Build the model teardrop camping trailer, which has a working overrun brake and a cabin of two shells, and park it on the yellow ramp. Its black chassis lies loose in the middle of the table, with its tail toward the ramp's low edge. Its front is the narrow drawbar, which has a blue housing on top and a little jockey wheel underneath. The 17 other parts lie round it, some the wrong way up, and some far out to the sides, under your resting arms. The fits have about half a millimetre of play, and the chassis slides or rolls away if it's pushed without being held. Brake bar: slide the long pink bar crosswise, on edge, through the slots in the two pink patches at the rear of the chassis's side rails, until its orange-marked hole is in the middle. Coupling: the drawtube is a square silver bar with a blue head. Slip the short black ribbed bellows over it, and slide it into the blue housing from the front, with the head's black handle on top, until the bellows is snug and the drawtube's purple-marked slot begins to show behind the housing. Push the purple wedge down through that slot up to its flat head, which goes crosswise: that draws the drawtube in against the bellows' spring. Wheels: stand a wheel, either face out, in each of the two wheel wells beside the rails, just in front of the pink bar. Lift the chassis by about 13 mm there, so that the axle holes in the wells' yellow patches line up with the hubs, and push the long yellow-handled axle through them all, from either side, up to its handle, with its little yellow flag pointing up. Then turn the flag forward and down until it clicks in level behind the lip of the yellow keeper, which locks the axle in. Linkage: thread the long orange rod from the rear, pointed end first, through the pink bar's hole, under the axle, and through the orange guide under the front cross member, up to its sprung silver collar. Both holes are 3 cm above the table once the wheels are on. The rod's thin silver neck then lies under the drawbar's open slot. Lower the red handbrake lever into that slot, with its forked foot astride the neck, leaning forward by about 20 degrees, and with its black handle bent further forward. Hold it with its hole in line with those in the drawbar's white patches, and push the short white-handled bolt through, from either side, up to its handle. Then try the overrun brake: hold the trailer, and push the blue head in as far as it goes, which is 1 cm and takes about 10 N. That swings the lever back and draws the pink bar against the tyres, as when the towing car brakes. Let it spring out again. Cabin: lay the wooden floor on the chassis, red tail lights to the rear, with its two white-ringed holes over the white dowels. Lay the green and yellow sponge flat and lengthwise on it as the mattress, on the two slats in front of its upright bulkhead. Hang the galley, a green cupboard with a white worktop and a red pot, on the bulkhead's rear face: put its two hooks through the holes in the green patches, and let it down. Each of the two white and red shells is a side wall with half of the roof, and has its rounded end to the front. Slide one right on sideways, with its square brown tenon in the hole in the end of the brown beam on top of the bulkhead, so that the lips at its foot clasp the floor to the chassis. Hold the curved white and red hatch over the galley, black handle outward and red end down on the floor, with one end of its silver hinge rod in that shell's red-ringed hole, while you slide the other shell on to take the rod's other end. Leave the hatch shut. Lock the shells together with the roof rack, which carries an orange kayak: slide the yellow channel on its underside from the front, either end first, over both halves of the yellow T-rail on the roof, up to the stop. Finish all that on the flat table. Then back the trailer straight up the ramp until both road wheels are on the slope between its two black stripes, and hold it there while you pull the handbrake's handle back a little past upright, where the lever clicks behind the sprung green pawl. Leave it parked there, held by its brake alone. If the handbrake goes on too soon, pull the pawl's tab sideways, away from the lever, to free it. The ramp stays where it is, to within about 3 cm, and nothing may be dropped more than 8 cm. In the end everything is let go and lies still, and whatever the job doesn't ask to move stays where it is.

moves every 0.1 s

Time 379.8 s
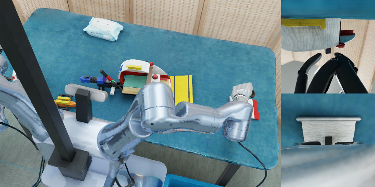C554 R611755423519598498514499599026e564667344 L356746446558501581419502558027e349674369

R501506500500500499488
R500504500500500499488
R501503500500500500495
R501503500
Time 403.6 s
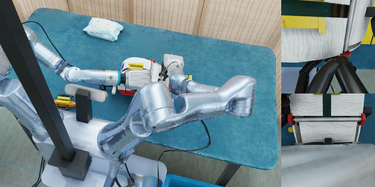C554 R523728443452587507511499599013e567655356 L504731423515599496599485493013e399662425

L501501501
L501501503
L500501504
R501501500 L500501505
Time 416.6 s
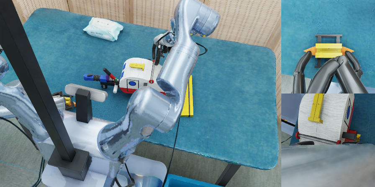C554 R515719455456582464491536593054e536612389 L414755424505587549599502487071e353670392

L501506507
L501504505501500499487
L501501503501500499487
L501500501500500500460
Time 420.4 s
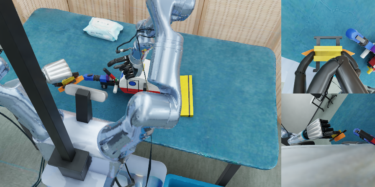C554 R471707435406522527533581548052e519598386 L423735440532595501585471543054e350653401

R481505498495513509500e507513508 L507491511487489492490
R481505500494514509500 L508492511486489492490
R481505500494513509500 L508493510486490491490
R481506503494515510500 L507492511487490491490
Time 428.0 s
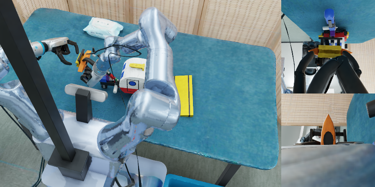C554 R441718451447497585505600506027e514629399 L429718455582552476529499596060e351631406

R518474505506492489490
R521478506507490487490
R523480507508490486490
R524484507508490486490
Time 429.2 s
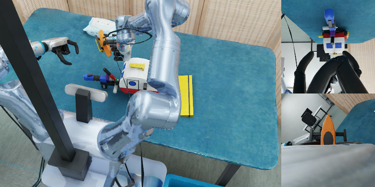C554 R465701459416513552544573552027e518607392 L429718455582552476529499596060e351631406

R517494502508488486490
R515495500508488486490e506496496
R515497499508489486490
R514498498509489486490
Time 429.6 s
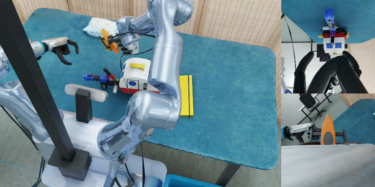C554 R471698460412525540547557568027e520605391 L429718455582552476529499596060e351631406

R514498497509488486490
R513500495508488486490
R512501495508489486490
R510502493508489485490
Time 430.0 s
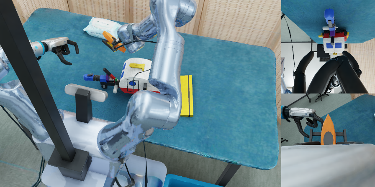C554 R475697459412536530544541580027e521604390 L429718455582552476529499596060e351631406

R509503492508489485490
R507505490508488486490
R506507489508488486490
R506509489508490487490 L502515499500497499500
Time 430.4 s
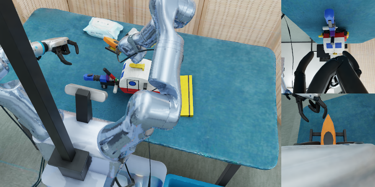C554 R478699455417552521535519592027e521606391 L429718456582552477528499596060e351633407

R504511489507490488490 L503530499500495499500
R503510491505493491490 L503530495498495499500
R503512491505493491490 L503527497499495499485
R503514491505493490490 L503528498499495499485
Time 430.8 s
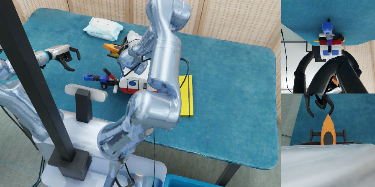C554 R479702452423561517526506596027e519611394 L430729456585550482521499598056e352645407

R503515490504493491490 L503528496499496499493
R502510493502496495490 L502517498
R501510495501497496490 L502513498500498500500
R501511496501498497490 L502513498500498500500
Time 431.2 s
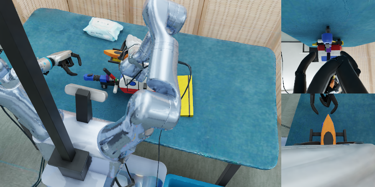C554 R479706450426566515520501598027e517615396 L430736455585550486517499599052e354653406

R502511497501498497490 L502514497499498500500
R502509498 L501511498
R502507498501499498490 L501509498499498500500
R502507497 L501509498e500511494
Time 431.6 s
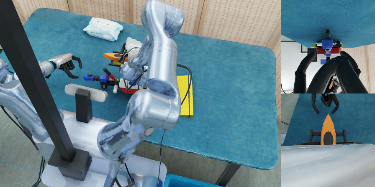C554 R479709449428568514518499598027e516618397 L430740455586550488515499599052e355658406

R502507498501499498490 L501509497e500511494
R501507498 L502507498500499499500
R501506498500499498490 L503506498
R502504499 L502504499
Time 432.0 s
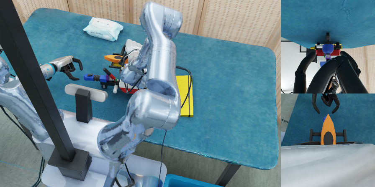C554 R479711449429569514517498598027e516621398 L431743455586549489513499599052e355661404

R501502499 L501502499
R501502499 L501501498
R501502499 L501501498
L501501498
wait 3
L508504498499499501500
L515507497
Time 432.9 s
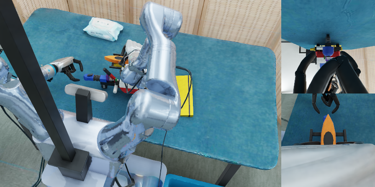C554 R479711448429569514517498599027e515621398 L432744454586550489513500599052e356662404

L514504497
L508504499
L506504500
L509504499
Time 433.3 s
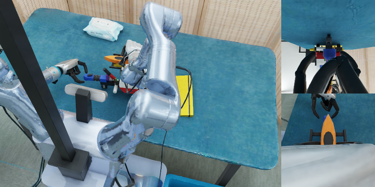C554 R480711448429569514517498599027e515621398 L437746453586550489513500599052e359666405

L508504500
L505503501500500500485
L503502501500500500485
L501502501500500501495
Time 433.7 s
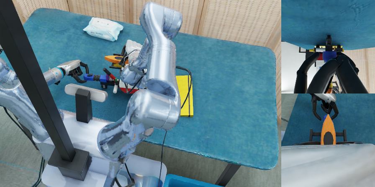C554 R480711448429569514517498599027e516621398 L439747453586550489513501599036e361667406

L502501501
R502501500 L501500501501500500465
R505502499501499500490 L501500501501500500464
R506503499 L500500501500500500477
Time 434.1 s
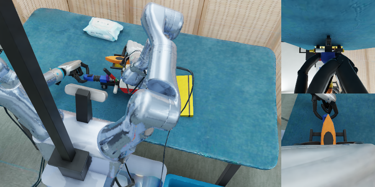C554 R481712448429569514516497599027e517621398 L439748453586550489513500599027e361668406

R506502499500499501490 L499499501500500500477
R503501499 L499499501500500500477
hold
hold
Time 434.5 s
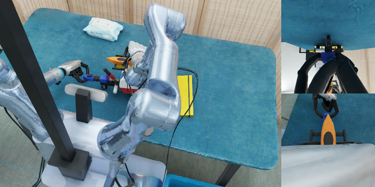C554 R482713448429569513515497599027e518622398 L439748453586550488513501599027e361668406

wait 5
R503499500
R505499499501499500490
R507500499
R507500499
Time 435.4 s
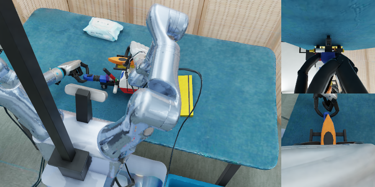C554 R484712448428569513514497599027e520622398 L439748453586550488513501599027e361667406

R508500499500499500490
R505500499
R506501499
R506501499
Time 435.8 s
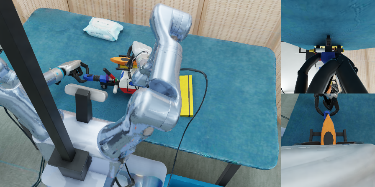C554 R486712447428568512513497599027e522622397 L439748453586550488513501599027e361667406

R508500499
R507500499
R507501499
R507501499
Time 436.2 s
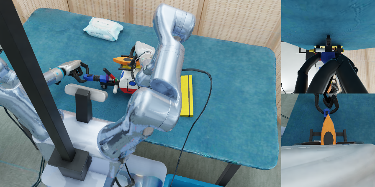C554 R489712447428568512513497599027e524621397 L439748453586550488513501599027e361667406

R505500499
R502501499
hold
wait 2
R503500500
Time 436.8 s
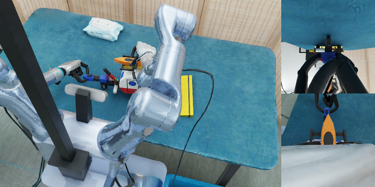C554 R490712447428568512513497599027e525621396 L439748453586550488513501599027e361667406

R505500499
R507500499
R507500499
R509501499
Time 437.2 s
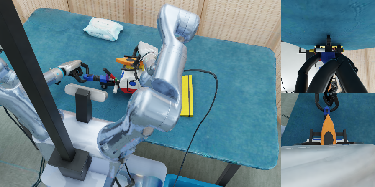C554 R492712447428568512513497599027e527621396 L439747453586550488513500599027e361667406

R508501499
R508500499
R509500499
R510501500
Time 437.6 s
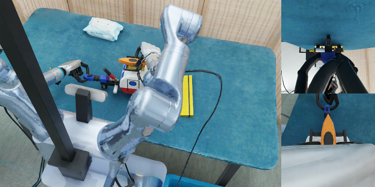C554 R494712446428568512513497599027e529621395 L439747453586550488513500599027e361667406

R509501500
R510501499
R511501499
R511501499
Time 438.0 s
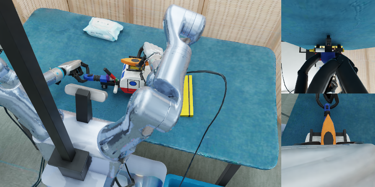C554 R497712446428568512513497599027e531621394 L439747453586550488513500599027e361667406

R510500499
R509500500
R509501500
R511501500
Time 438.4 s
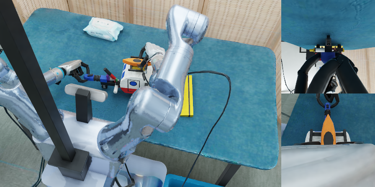C554 R499712446427568511512497599027e532620394 L440747453586550488514500599027e361667406

R512501500 L499501501
R510501500 L498502501
R509501500 L496502502
R508501500 L496502502
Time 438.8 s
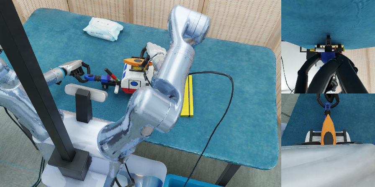C554 R500712445427568511512497599027e533620393 L440747452586549488514500599027e362668406

R508501501 L495502502
R508501501 L495502502
R507501501 L495502502
R507501501 L495502502
R507501501 L495502502
R509501501 L495502502
R511502501 L495502502
R513503501 L495502502
R515503501 L495502502
R514503501500502498490 L495502502
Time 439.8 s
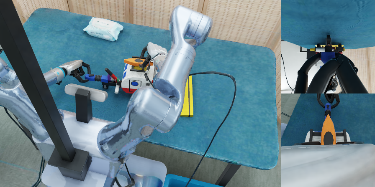C554 R500712445426567511511497599027e534620393 L441747452586549487514500599027e362668406

R513503501500502497490 L494503502
R512503501499502497490 L493503502
R512503501499503498490 L493503502
R512503501500503498490 L493503502
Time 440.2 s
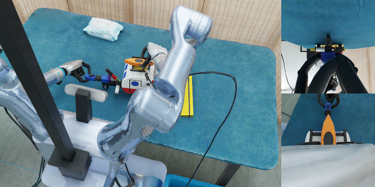C554 R500712445427567510511497599027e535620393 L441747452586549487515500599027e362668406

R512503501500503498490 L493503502
R512503501500503498490 L493503502
R512503501499502498490 L493503502
R512503501499502497490 L493503502
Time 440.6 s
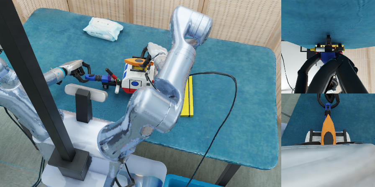C554 R500712445426567510511497599027e535620393 L441747452586549487515500599027e362668406

R512503501500503497490 L493503502
R511503501500503497490 L493503502
R512503501499503498490 L493503502
R512503501499502498490 L493503502
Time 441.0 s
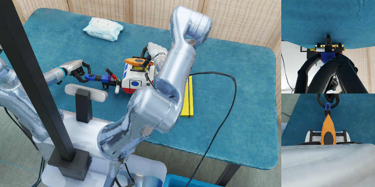C554 R500712445427567511511497599027e535620393 L441747452586549487515500599027e362668406

R511503501499502498490 L493503502
R511503501500503498490 L493503503
R511503501500503498490 L493503503
R511503501500503498490 L493503502
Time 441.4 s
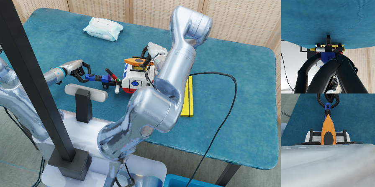C554 R500712445427567511511496599027e535620393 L441747452586549487515500599027e362668406

R511503501499502498490 L493503502
R511503501499502498490 L493503502
R511503501499503498490 L493503502
R511503501500503498490 L493503503
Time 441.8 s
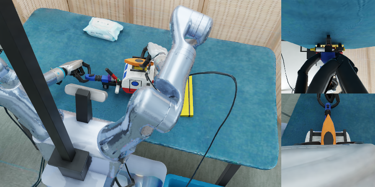C554 R500712445427567510511497599027e535620392 L441747452586549487515500599027e362668406

R511503501500503498490 L493503503
R511503501499502498490 L493503502
R511503501499502498490 L493503502
R511503501500502498490 L493503502
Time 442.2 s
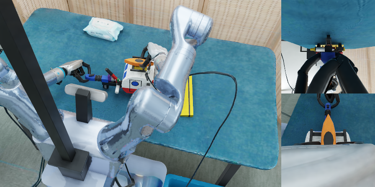C554 R500712445426567510511497599027e535620392 L441747452586549487515500599027e362668406

R511503501500503497490 L493503503
R511503501499503497490 L493503503
R511503501499503498490 L493503502
R511503501500502498490 L493503502
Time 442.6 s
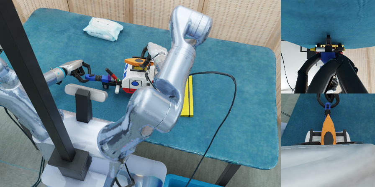C554 R500712445427567511511496599027e534620393 L441747452586549487515500599027e362668406

R511503501500502498490 L493503503
R511503501499502498490 L493503503
R511503501499503498490 L493503502
R511503501500503498490 L493503502
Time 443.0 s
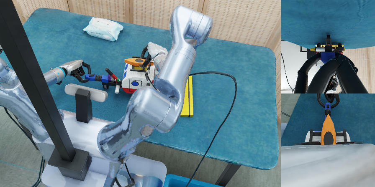C554 R500712445427567511511497599027e535620392 L441747452586549487515500599027e362668406

R511503501500502498490 L493503503
R511503501499502498490 L493503502
R511503501499502498490 L493503502
R511503501500503498490 L493503502
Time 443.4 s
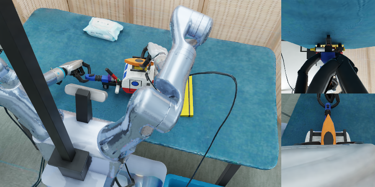C554 R500712445427567510511496599027e535620392 L441747452586549487515500599027e362668406

R511503501500503498490 L493503503
R511503501499503498490 L493503502
R511503501499502498490 L493503502
R511503501499502498490 L493503502
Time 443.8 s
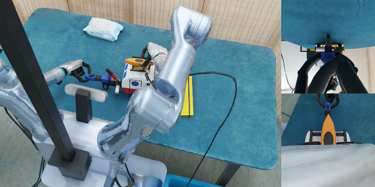C554 R500712445426567510511497599027e535620393 L441747452586549487515500599027e362668406

R511503501500503498490 L493503502
R511503501500503498490 L493503502
R511503501499503498490 L493503502
R511503501499502498490 L493503502
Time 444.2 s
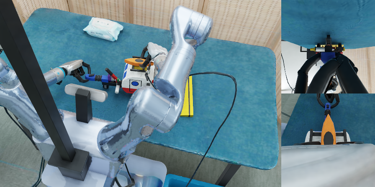C554 R500712446427567511511496599027e535621393 L441747452586549487515500599027e362668406

R511503501499502498490 L493503502
R511503501500503498490 L493503502
R511503501500503498490 L493503502
R511503500499503498490 L493503502
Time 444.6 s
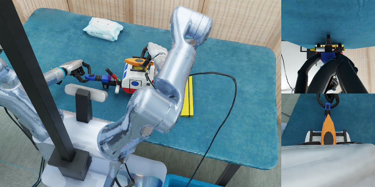C554 R500712446427567511511496599027e535621393 L441747452586549487515500599027e362668406

R511503500499502498490 L493503502
R511503501499502498490 L493503502
R511503501500502498490 L493504502
R511503501500503498490 L493504503
